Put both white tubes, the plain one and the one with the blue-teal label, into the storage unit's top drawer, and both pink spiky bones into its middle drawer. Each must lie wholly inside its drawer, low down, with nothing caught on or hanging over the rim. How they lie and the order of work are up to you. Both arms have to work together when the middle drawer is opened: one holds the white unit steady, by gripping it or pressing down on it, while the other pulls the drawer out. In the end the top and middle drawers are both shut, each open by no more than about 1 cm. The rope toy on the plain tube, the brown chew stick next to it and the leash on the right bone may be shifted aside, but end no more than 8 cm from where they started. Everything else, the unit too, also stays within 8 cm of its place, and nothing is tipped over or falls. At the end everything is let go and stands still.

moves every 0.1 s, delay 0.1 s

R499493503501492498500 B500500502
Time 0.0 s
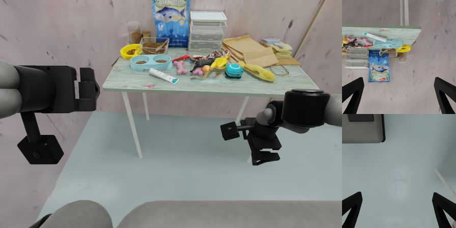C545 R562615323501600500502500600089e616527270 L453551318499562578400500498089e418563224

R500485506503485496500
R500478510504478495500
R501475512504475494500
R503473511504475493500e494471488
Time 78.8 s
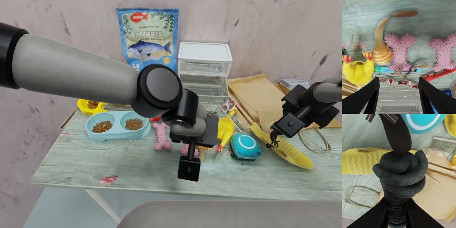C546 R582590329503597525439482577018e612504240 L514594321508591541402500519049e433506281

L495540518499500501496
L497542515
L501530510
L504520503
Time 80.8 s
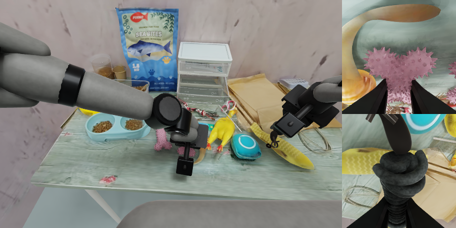C546 R582589329503597525439482577018e612504240 L514616332507592539402499519027e438519292

L494484484487500503500
L494479486488500503500
L496465495494499501500
L497455501498499501500
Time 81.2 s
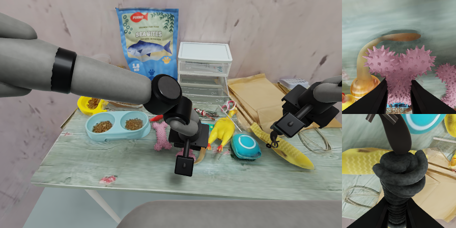C546 R582589329503597525439482577018e612504240 L512610324504598521402500519027e438514290

L501445507
L504442512
L516451524499499501500
L526464535496498502500
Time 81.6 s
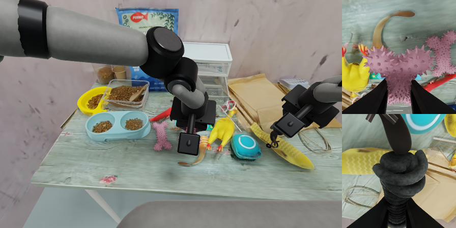C546 R582589329503597525439482577018e612504240 L515590326504598518402500519027e438506286

L534477543495497501500
L540486538494499501500
L537493539493500501500
L534496542493500501500
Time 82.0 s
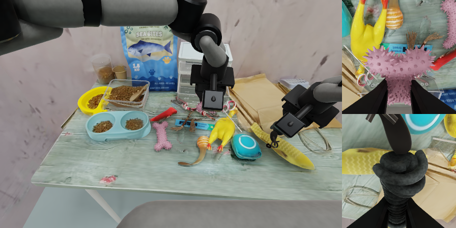C546 R582589329503597525439482577018e612504240 L527580344501599511401500515026e452508297

L524503542493500501500
L518509540493500501500
L513511534494500501500
L511510528495501500500
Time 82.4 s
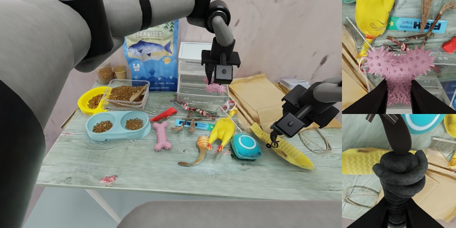C546 R582589329503597525439482577018e612504240 L534580362500600502401500513026e471518307

L508507512497502500500e537505502
L508504499e518497498
L504498498
L505493501
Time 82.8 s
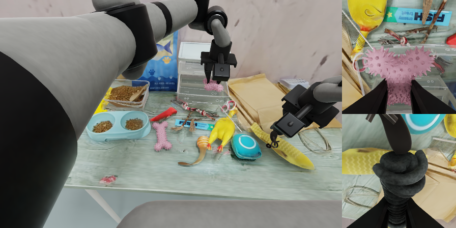C546 R582589329503597525439482577018e612504240 L535584367498600497401499513026e483521309

L503496501
L502497500
L501498501
L500498501
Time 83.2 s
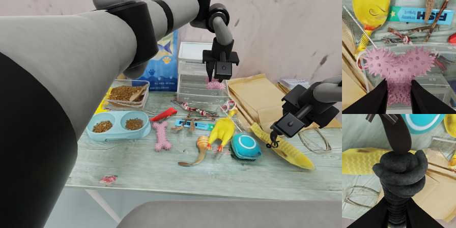C546 R582589329503597525439482577018e612504240 L536583367499600498401500514026e483521308

hold
hold
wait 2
L502510505
L505520510500499500500
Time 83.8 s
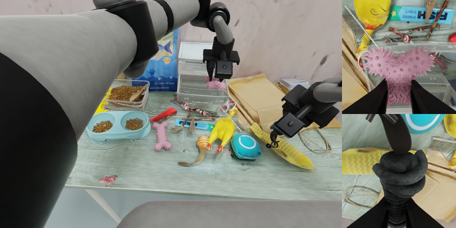C546 R582589329503597525439482577018e612504240 L536583368499600499401500514026e484522309

L508525510499498500500
L508526508e517524506
L508519509500501499500e510527506
L506517508502501499500
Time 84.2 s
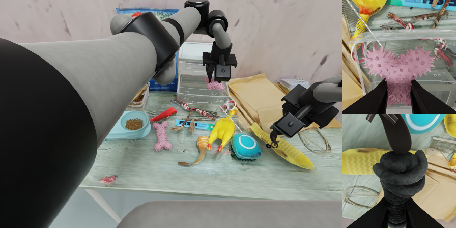C546 R582589329503597525439482577018e612504240 L538589374500600500401500511027e489528310

L504517505509501499500
L504514502515501498500
L497514502522500497500e438493496
L488517502524498497500e438495493
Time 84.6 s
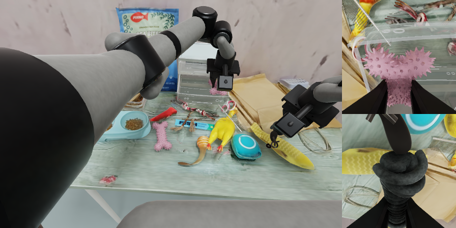C546 R582589329503597525439482577018e612504240 L543595375502599515401500514027e482534311

L487513503520498498500
L491508504514499498500
L496505503507499499500
L497505499
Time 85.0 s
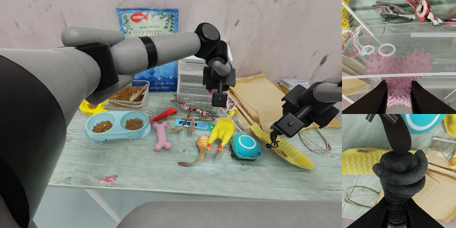C546 R582589329503597525439482577018e612504240 L540599377504592540401499512027e466533309

L499502500
L499502500
L498502500
L499502500
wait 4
L499501500500500500517
